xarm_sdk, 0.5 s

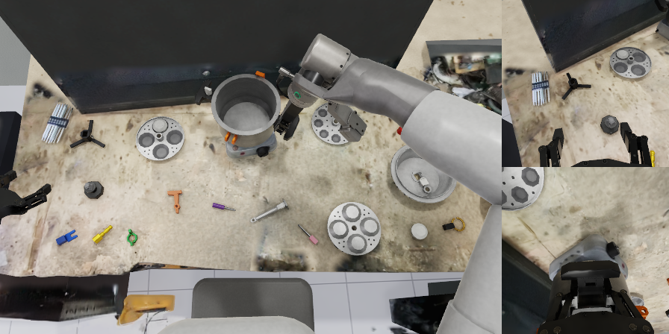R 515 -69 130, 10 21 -97, -91 42 0, 30. L 362 444 170, 76 -28 -58, -35 -94 -2, 72. Camera 146 0 849, 34 0 -94, 0 -100 0
right.set_servo_cartesian([515.4, -69.3, 130.4, 179.9, 13.5, -114.9])
right.set_gripper_position(351)
left.set_servo_cartesian([361.8, 444.2, 170.0, -178.3, -54.3, -22.1])
left.set_gripper_position(850)

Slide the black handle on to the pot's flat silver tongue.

right.set_servo_cartesian([515.9, -67.4, 130.3, 179.9, 13.5, -114.8])
right.set_gripper_position(0)
